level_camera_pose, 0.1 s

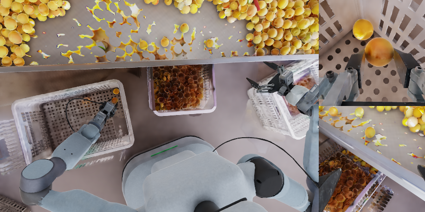R 521 787 143, -54 59 60, 73 -3 68, 101. L -89 1259 18, 36 74 57, 84 0 -54, 36. Camera 1318, 15 99 -1, 99 -15 0
R630697286446559560573497568101 L478815255536574557584500446036

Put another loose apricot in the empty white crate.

L479818256536574556584500446032
